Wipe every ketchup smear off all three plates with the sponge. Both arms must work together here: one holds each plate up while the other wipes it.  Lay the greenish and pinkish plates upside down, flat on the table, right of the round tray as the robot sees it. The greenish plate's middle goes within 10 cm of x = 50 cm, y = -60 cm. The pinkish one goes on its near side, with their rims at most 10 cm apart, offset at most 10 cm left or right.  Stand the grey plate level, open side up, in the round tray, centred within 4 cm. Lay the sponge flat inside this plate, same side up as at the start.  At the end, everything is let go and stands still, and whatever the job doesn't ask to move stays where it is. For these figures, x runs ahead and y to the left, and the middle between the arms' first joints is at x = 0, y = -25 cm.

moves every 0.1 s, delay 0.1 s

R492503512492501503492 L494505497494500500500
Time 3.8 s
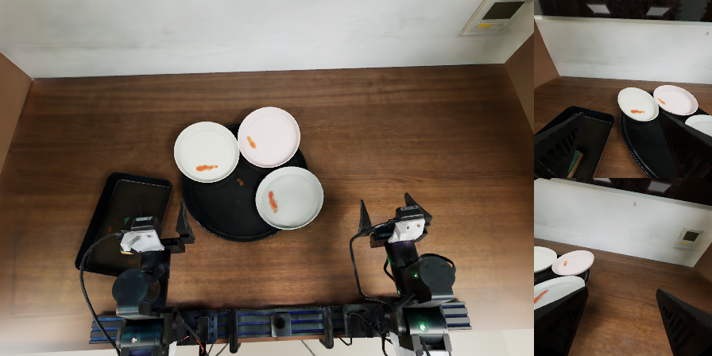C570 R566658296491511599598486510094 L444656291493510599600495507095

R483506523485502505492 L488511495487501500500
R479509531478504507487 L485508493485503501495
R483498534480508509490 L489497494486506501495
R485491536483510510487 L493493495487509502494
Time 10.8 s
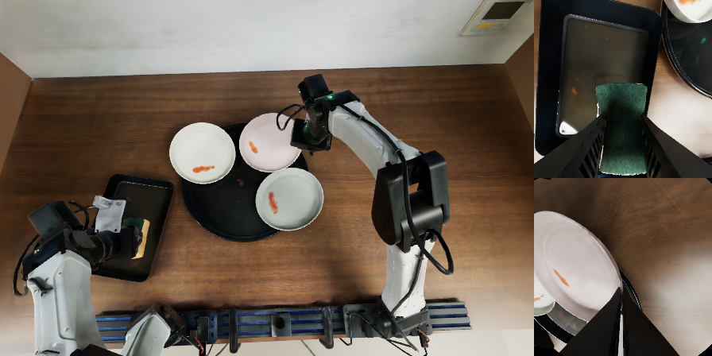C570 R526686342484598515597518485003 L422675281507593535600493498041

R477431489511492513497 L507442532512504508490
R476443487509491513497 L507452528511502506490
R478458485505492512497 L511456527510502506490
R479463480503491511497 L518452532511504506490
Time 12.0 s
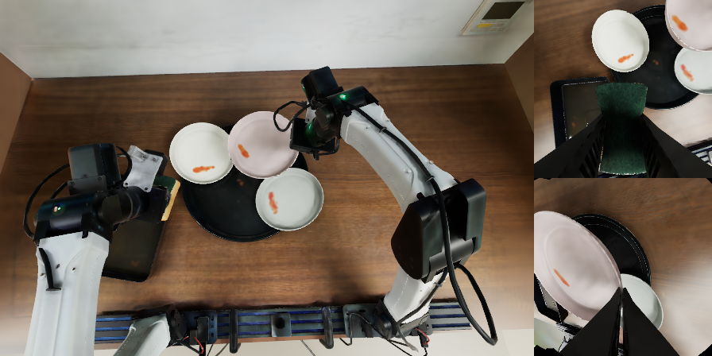C570 R520669332472595517596529495003 L447654297513590541596498474041

R491479505505498505497 L516465530511502502490
R494485506504499503497 L517467531512502502490
R496492505503499501497 L521468534512504502490
R499497503 L529468538513506501490
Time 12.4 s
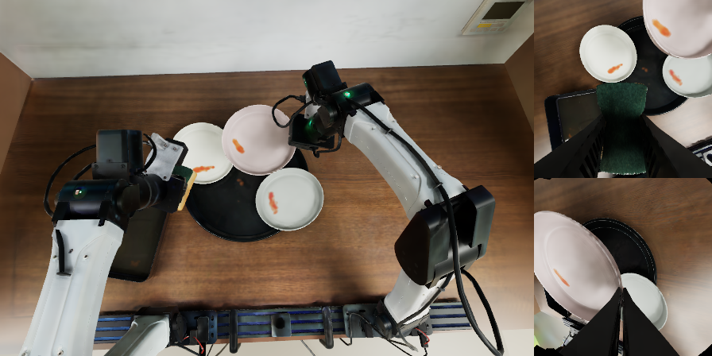C570 R518664333468593519594533497003 L454652302515590541595499468041

R500499502 L518469532512503501490
R500499502 L519471532512503500490
L524472535513504500490
L532473539513506500490
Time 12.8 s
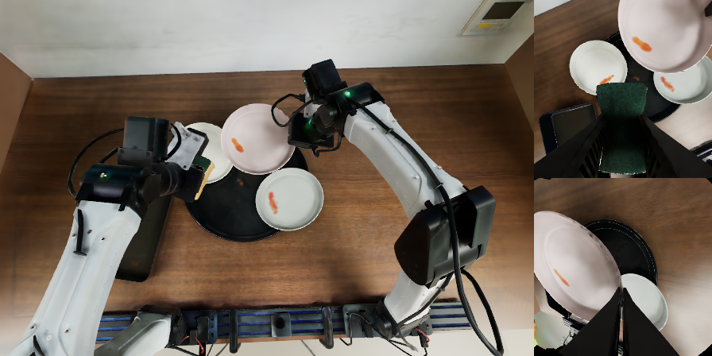C570 R518663333468592520594533498003 L463652308518589543592500461041

L521474531511503500490
L521473533512503500490
L525471536513504499490
L533472541513506499490
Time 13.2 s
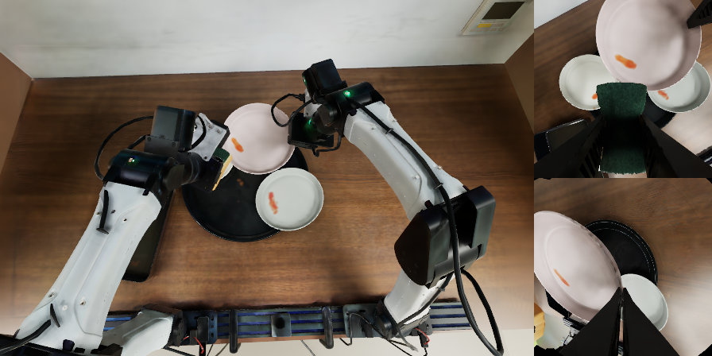C570 R518663333467592520594533498003 L473652314521588543589501454041

L523473532512504499490
L523476533512502499490
L524476534512501498490
L527478536511502498490
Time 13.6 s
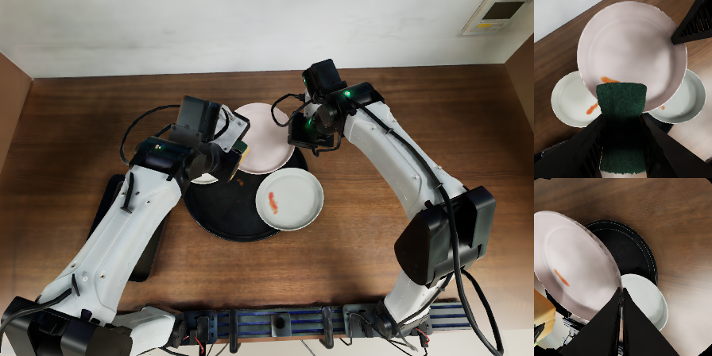C570 R518663334468592520594533498003 L482653320525586544585502448041

L523479533510501498490
L514475528510500498490
L511473527511499498490
L511473526511498498490
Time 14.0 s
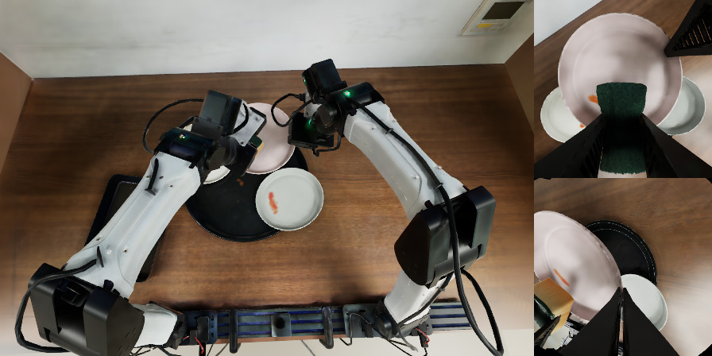C570 R518663334468593520594533498003 L489656324526586543583502445041

L512475527511498498490
L511476525510498498490
L509475525510498498490
L508474525510498497490
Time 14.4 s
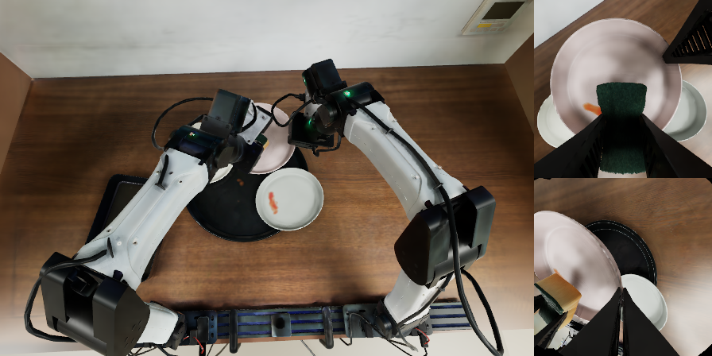C570 R518663334468593520594533498003 L492658326526586544583503445041

L509474525510498497490
L509475524510498497490
L508473523510498497490
L505472522510498497490
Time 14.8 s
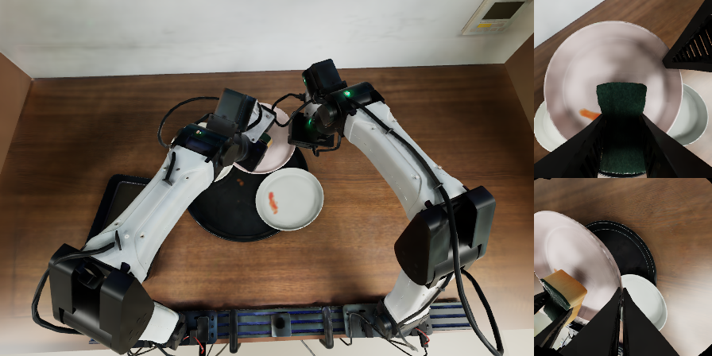C570 R518663334468593521594533498003 L494659328526586544583503445041

L503471522510498498490
L503470521510499498490
L503470521510499498490
L503471520510499497490
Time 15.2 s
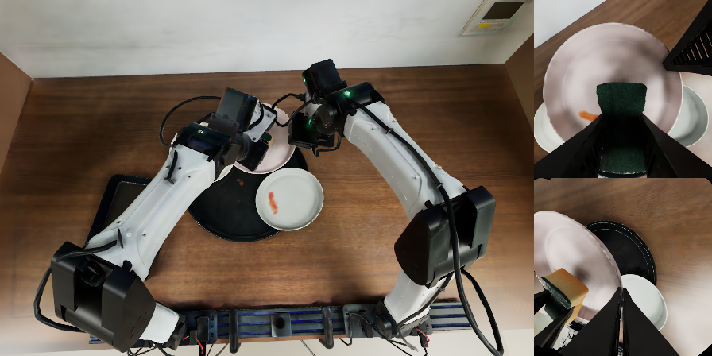C570 R518663334468593521594533498003 L494658329526586545584503446041

L502476516508499498490
L500484510505499499490
L499491506503499500490
L499496503
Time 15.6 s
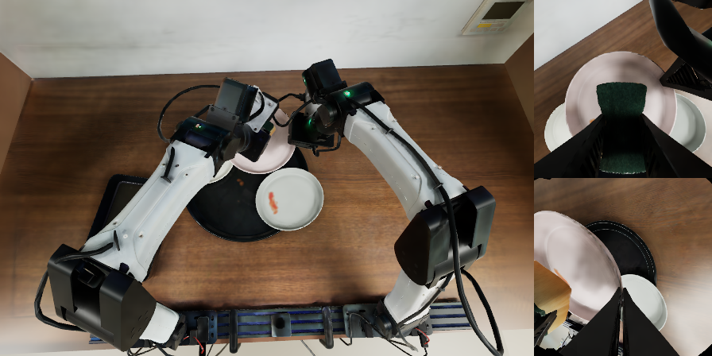C570 R518663334468593521594533498003 L496652333527582551584506447041

L499499502
hold
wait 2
L500511504499500501507
L501522508498500502500
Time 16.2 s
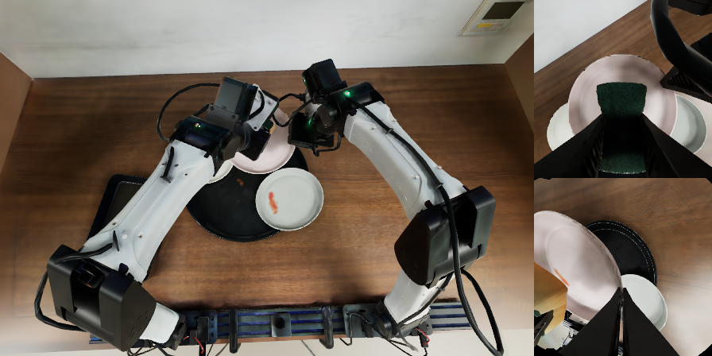C570 R518663334468593520594533498003 L496652333526581552584506447041

L499529509497500503500
L497530507496500504500
L493525506497500503500
L490522506498501503500
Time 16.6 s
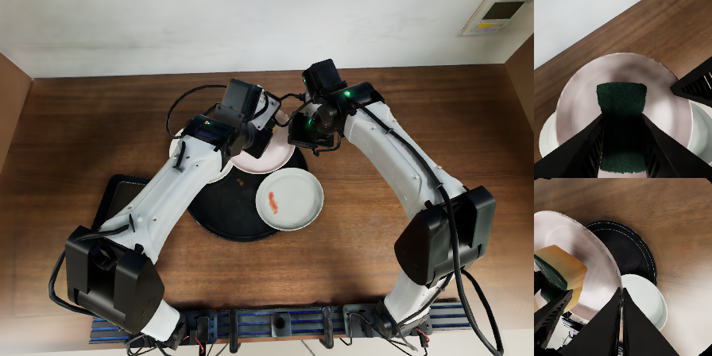C570 R518663334468593520594533498003 L497658337525582551585507447041

L487520506
L486521505497501502500
L484519501497501502500
L482519497496501502500
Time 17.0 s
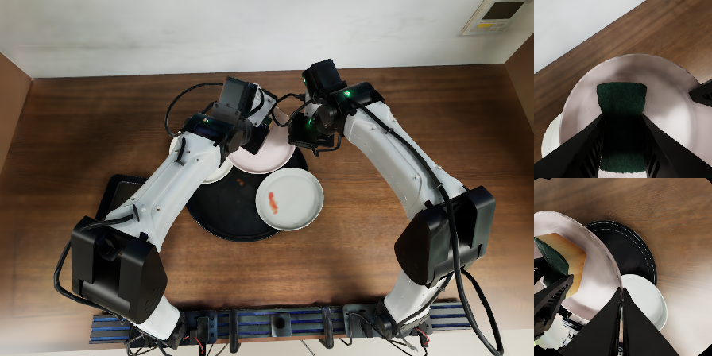C570 R518663334468593521595533498003 L494660342524581553585509448041

L487520486495501502500
L494522475495502501500
L500522467494502501500
L504521462493502501500
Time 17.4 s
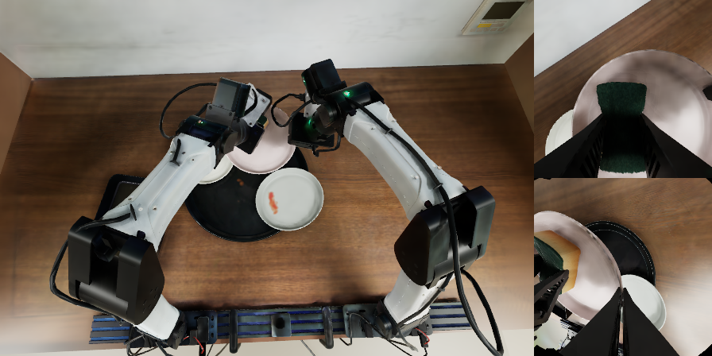C570 R518664334469593521595532498003 L491661341524580555585510449041

L510519470494501501500
L514517478494501501500
L510515491494500501500
L504513501494500501500
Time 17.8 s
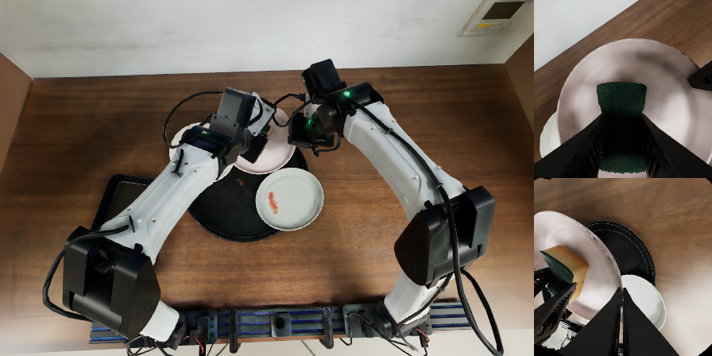C570 R518664334469593521595532498003 L494662337524581554584510447041

L496512508495500501500
L490510512496500500500
L484512506495500500500
L480513502495500501500
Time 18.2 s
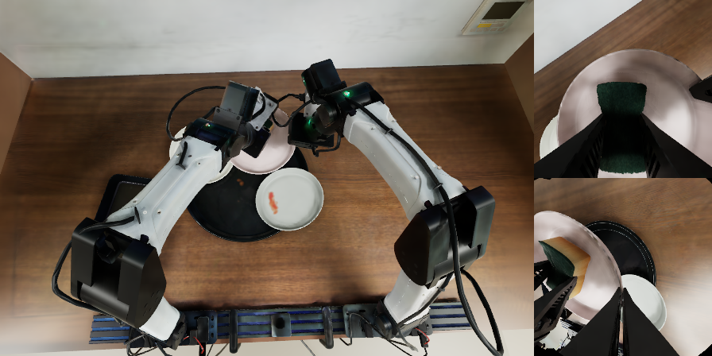C570 R518663334469593521595532498003 L494661340524581554585510448041

L487516489495501501500
L494519479495502502500
L500520471494501502500
L503521464494501502500
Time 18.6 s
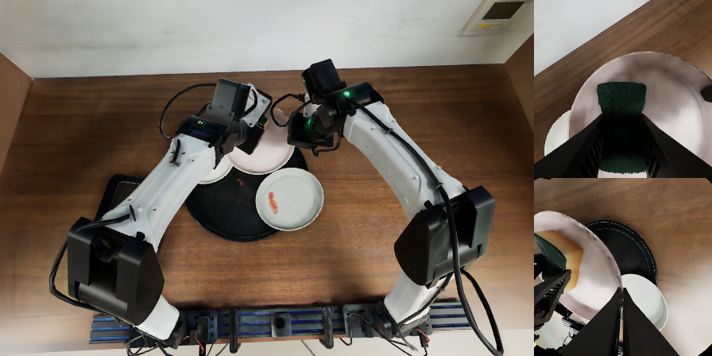C570 R518663333468593520594533499003 L492661341524580554585510448041

L509520469494501502500
L514519475493501501500
L510507484493500501500
L505496489494500500500
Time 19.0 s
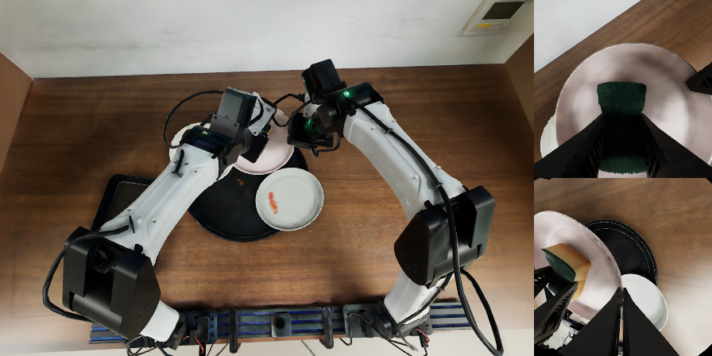C570 R518663333468593520594533499003 L494662337524581554584511447041

L500474493495499500500
R503501501 L500455496
R505501502 L487461497501500497500
R505501502501502497497 L473477496503500496500
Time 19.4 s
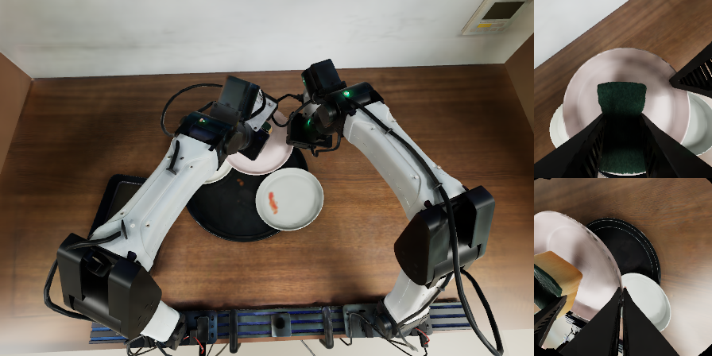C570 R516663333465592519594535499003 L494653334522584549584509447041

R505501502501502497497 L460494488501501497500
R505501502 L469497486500502498500
R504501501 L472497483500504498500
R502501501 L473499482500505497500
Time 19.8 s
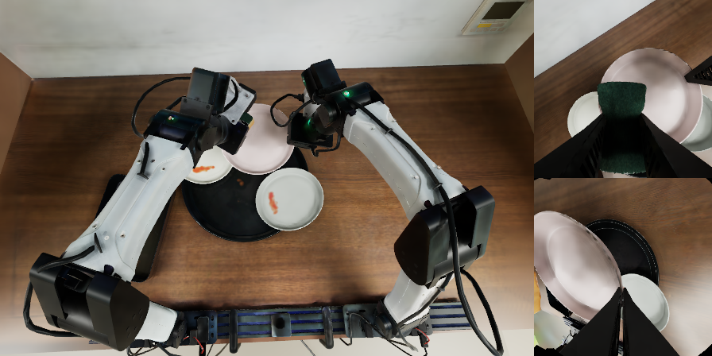C570 R517663333467592520594534499003 L482649335522582552586509450041

R501501500 L469500481500504497500
L473498483500504498500
L486499485500505498500
L484492484499505498500
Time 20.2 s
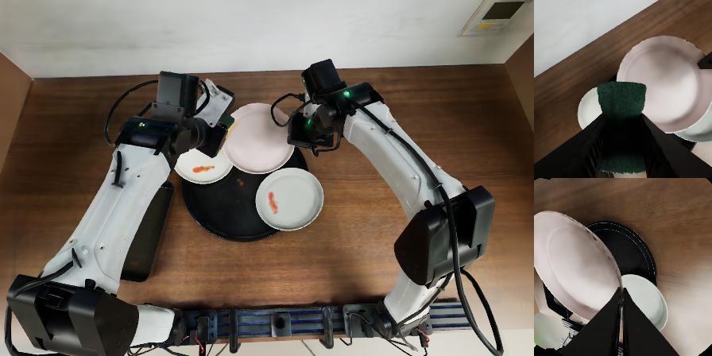C570 R518663334468593521594533498003 L473648333522581554587509451041

L476485481498505498500
L480484484499504498500
L493481492503504498500
L504483494504505498500
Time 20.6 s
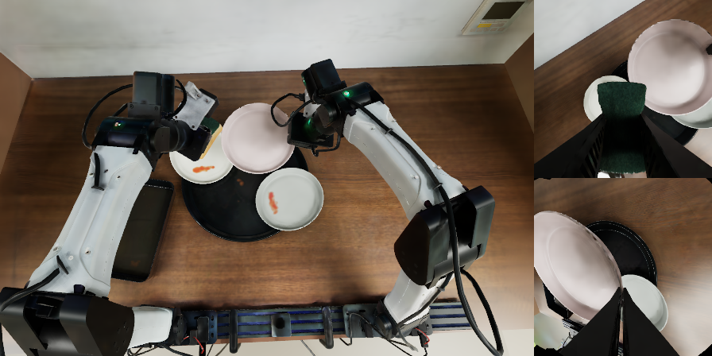C570 R518663334468593521594533498003 L465648330522584550586507450041

L505488493503504498500
L504489493503504498500
L504489493502503498500
L503491493502503498500
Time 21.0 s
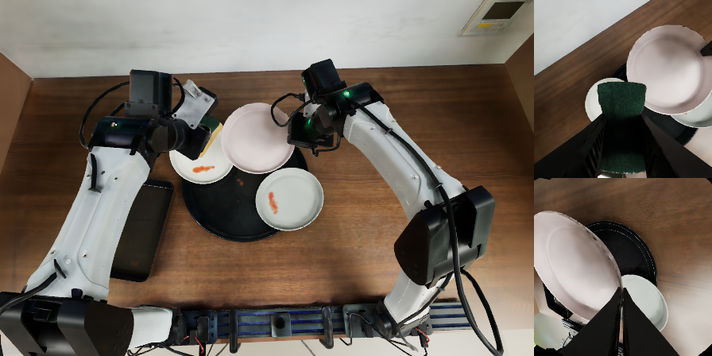C570 R518663334468593521594533498003 L466646330524583551585507448041

L502496496
L501500498
L499503499
L499504499
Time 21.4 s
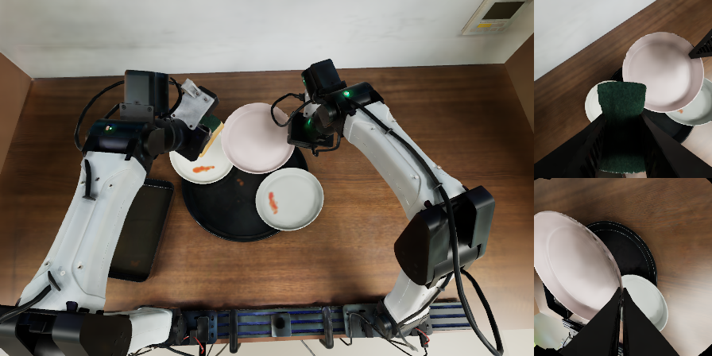C570 R518663334468593521594533498003 L467643329527581552584507446041

L498504499
L499504499
L499504499
L499504499
L499504499
L499504499
L500502499
hold
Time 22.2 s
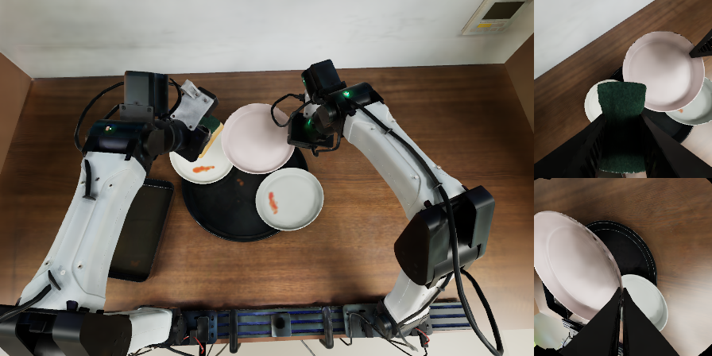C570 R518664334468593521594533498003 L466644329526582552584507446041

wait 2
R513492498502498493497
R527484496504496486497
R538476496508495479497
R542467503513493477497
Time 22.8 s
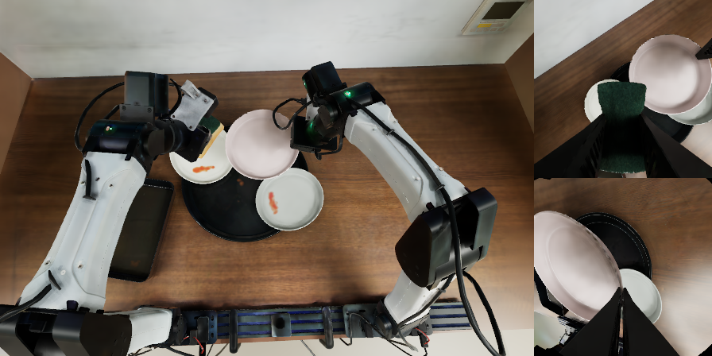C570 R523663329477596517597524499003 L466644329526582551584507446040

R546462506515492475497
R549462507514492473497
R550466506513493472497
R550468506513493471497
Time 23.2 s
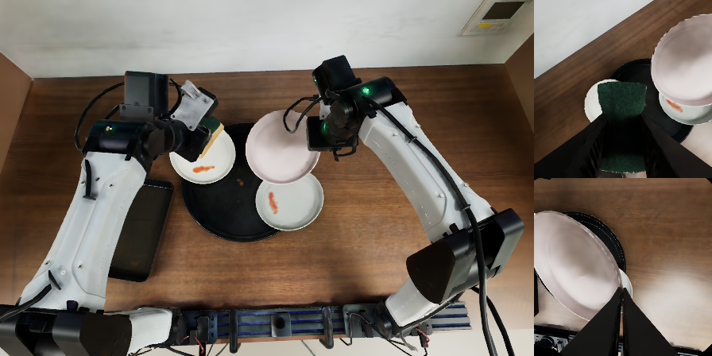C570 R535654328497596526600501508003 L466644329526582551584507446040

R537475506510495478497
R538478504509495477497
R542480501508495475497
R548482498508494472497
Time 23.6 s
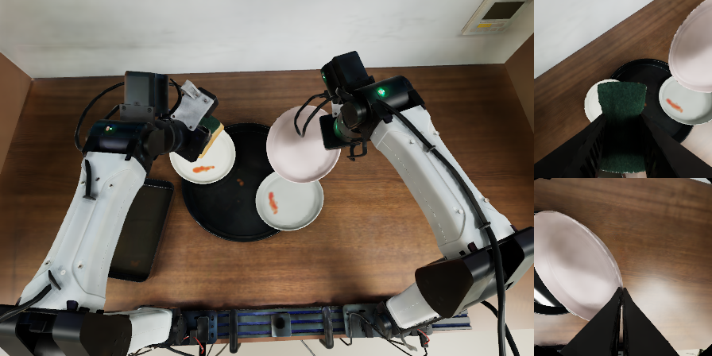C570 R544648329512593535598483512003 L466644329526582551584507446040

R551484497508494470497
R551488498508494469497
R550492498507494468497
R550495496506495467497
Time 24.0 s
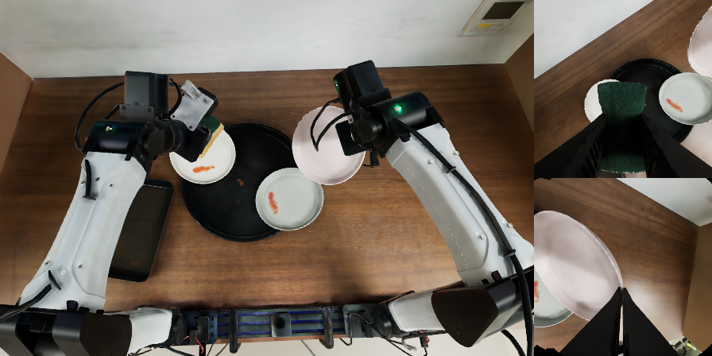C570 R558644328532582548589456515003 L466644329526582551584507446040

R549496495506495466497
R549498494505495466497
R549499493504496466497
R548503492503496465497
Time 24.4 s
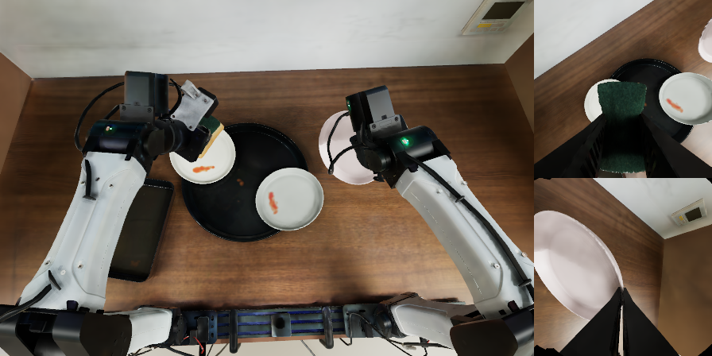C570 R568644328546567558576436513003 L466644329526582552584507446040

R547506491502497465497
R546509488499497464497
R545511487497498464497
R544513486496498464497
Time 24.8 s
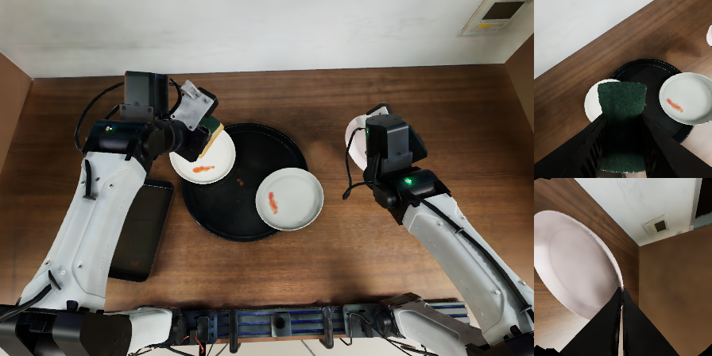C570 R582646328559539570553415503003 L466644329526582552584507446040

R542515486494498464497
R539521486492499465497
R535526488490499467497
R528534492487498472497
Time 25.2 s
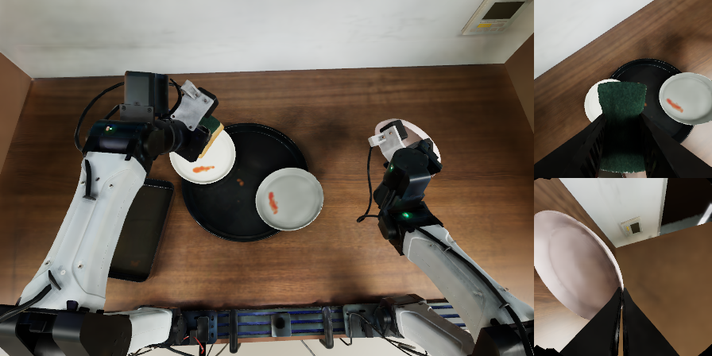C570 R593646325567514573529405491003 L466644329526582552584507446040

R521542496484498477497
R514541499486497481497
R512539500489497485497
R507532501489497489497
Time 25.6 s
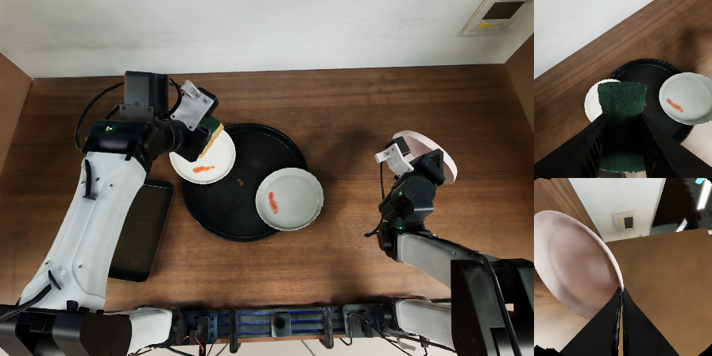C570 R602655322568499573507401492003 L466644329526582552584507446040

R503524502489498493497
R497515498491498498514
R494515493490500501500
R490517488489500503500
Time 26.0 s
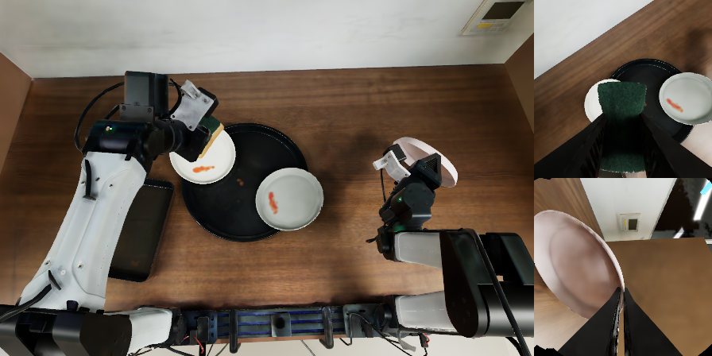C570 R602659322566502575503400500011 L466644329526582552584507446040

R488513487492501505492
R485517482492502508494
R484520478492503510500
R483525476491503512505
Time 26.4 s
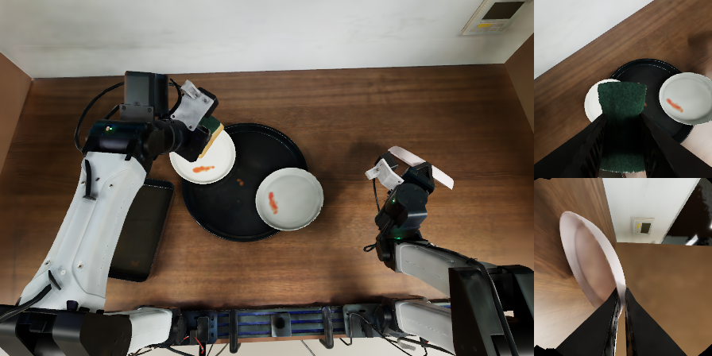C570 R597663317564514575507401513010 L466644329526582552584507446040

R483529477491504512500
R485533478492504512506
R487534480492504512500
R488537481491504512506
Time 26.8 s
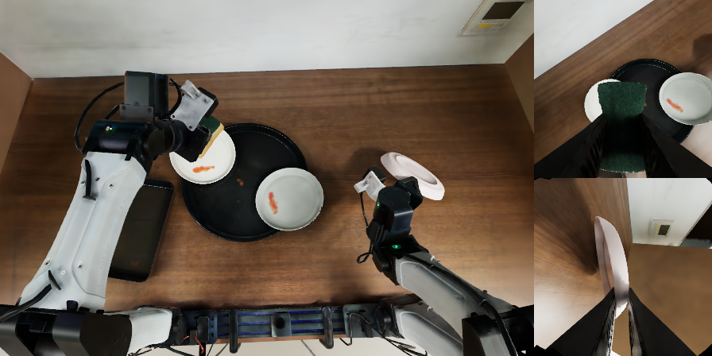C570 R590674309561534572519406528019 L466644329526582552584507446040

R489535484492505512500
R490537487492504512507
R491538490492504512505
R493536494491502511517
